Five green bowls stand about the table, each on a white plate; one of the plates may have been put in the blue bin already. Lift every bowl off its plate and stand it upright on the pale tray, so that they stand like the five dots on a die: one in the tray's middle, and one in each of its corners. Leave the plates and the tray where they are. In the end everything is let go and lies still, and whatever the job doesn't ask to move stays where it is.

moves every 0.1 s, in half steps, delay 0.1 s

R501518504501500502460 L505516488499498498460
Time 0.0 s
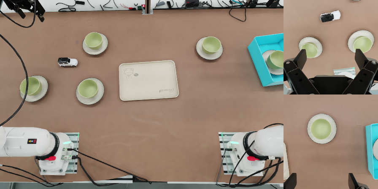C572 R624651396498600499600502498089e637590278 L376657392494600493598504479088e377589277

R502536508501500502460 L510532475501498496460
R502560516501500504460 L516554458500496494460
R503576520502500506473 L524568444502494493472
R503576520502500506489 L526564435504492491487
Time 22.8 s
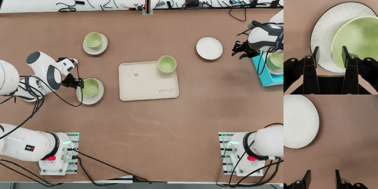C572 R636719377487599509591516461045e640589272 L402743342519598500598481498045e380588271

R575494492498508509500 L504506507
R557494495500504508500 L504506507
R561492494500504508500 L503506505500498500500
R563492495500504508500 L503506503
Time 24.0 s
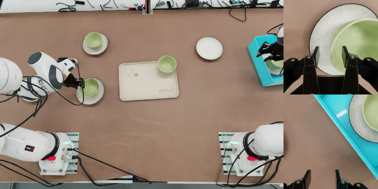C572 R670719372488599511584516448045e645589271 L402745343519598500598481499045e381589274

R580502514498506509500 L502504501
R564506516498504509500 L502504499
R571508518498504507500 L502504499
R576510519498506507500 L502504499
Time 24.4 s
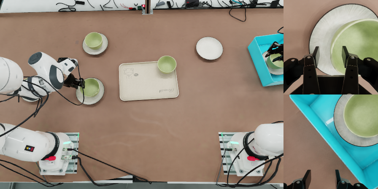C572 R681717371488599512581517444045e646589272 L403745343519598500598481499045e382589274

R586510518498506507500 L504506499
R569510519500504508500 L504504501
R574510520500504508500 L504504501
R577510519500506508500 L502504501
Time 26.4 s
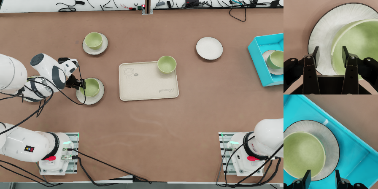C572 R725729370488599512568517428045e660599293 L403748343519598500598481499045e383590278

R512534530504496501500
R512532530506498500500
R512532530507498502500
R512532530507498502500
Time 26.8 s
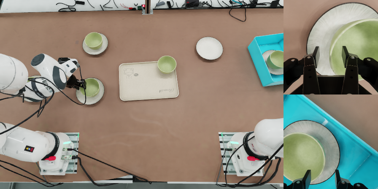C572 R725732370489599512567516428045e660600295 L404748343519598500598481498045e383590278

R513528525505496503500
R513522525504496501500
R513518525504496501500
R514516527506496500500
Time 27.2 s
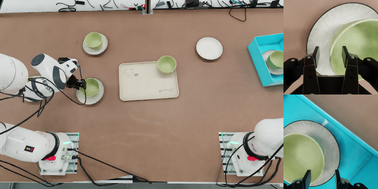C572 R725734370488599512567517428045e661601296 L404748343519598500598481498045e383590278

R513514525506496500500
R513514525504496501500
R512514522
R508512514
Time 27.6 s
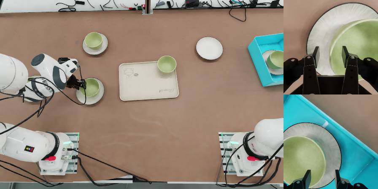C572 R726735372488598513568518429045e661602297 L404748343519598500598481498045e383590278

R505508509
hold
R498496499
R497492497
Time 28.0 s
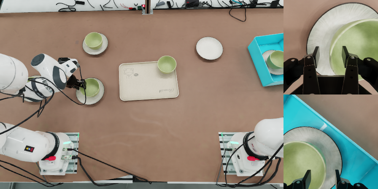C572 R727737374488598513569518429045e662604300 L404748343519598500598481498045e383590278

R495492495
R495494495
R495494495
R495494495
R495494495
R495494495
R495494495
R495496495
R497498495
R497500495
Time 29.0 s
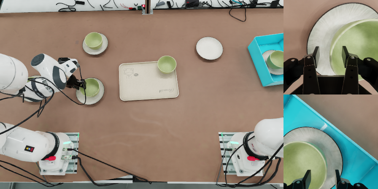C572 R727736375488598514569518430045e662604299 L403748343519598500598481498045e383590278

R497502495
R499502496
hold
hold
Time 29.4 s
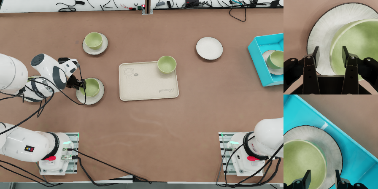C572 R726736374487598514568519429045e662603299 L403748343519598500598481498045e383590278

hold
hold
L500500500499500502460
L500500500499500502460
L500500500499500502460
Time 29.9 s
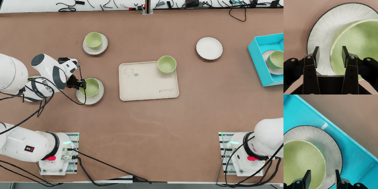C572 R726736374487598514568519429045e662603299 L403748343519598500598481498037e383590278

L500500500499500502470
L500500500498498501485
L500500500498498501494
L500500500498498501494
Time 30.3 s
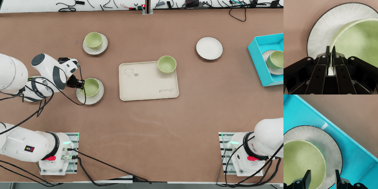C572 R726736374487598514568519429045e662603299 L403748343519598500598481497006e383590278

L500500500498498501494
hold
hold
hold
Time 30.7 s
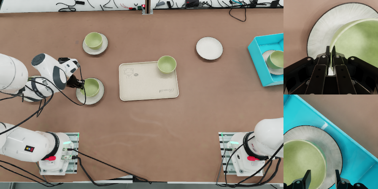C572 R726736374487598514568519429045e662603299 L403748343518598500598482497006e383590278

hold
R499512502 L500486500
R497522503 L500472500
R495534505 L502442499
R494542508 L504414499
R494546510 L516396500
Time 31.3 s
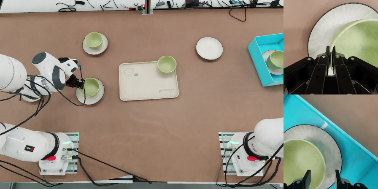C572 R726737373488598513568518429045e662603299 L403747343517599498599483498006e382589276

R497546513 L525390501503498495494
R499542513 L531400500505498495494
R499538513 L531416498
R501530512 L522440496
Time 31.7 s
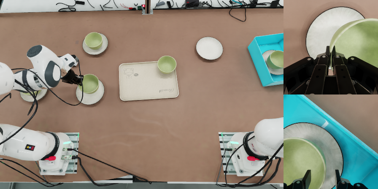C572 R725741373488598513569518429045e662605301 L406735345518598499598482499006e379587265

R501528512 L517452495
R502526514 L516460498
R502526514 L518460497
R501528512 L518460499
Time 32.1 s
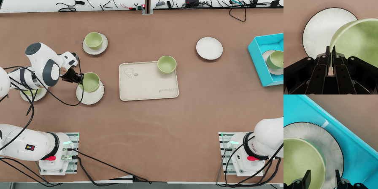C572 R725743374488598513569518429045e663605302 L408731344518598499598482499006e378587259

R503528512 L519458501
R503528512 L519456501
R503528512 L519456501
R503526512 L516460500
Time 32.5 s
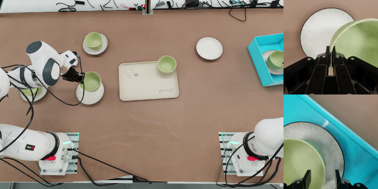C572 R724744374488598513569518429045e663606302 L410729345518598499598482499006e378587258

R504524514 L513464501
R503522512 L508470500
R504520514 L506472498
R505518511 L506474498
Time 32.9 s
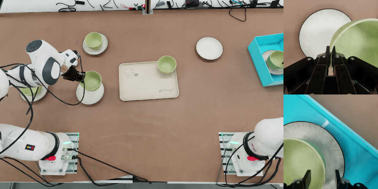C572 R724745374488598513569518429045e663606303 L411727345518598499598482499006e378587257

R505518511 L506474498
R505516511 L506476498
R506512509 L504482499
R506506509 L501490498
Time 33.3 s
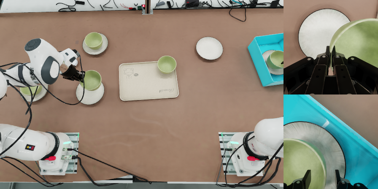C572 R724747374488598513568518429045e663607303 L412725345519598499598481499006e378587255

R506500507
R503498503 L499504498
R500496500 L497508497
R498496499 L497508497
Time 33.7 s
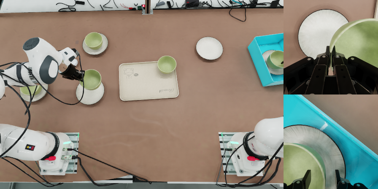C572 R725747375488598514568518429045e664608305 L412723345519598500598481499006e377587253

R496498499 L497508497
R495498497 L498506499
R495498497 L498506501
R497498497 L501504502
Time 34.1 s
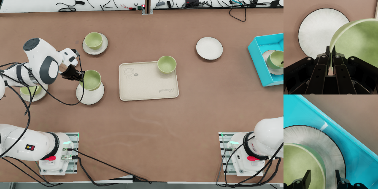C572 R725747376488598514568518429045e664608305 L412723344519598500598481499006e377587253

R497498497 L501504502
R497498497 L501502504
R497498497 L501502504
R497498497 L501502504
R497498497 L501502504
R497498497 L501502504
R497498497 L501502504
R497498497 L501502504
R498498499 L501502504
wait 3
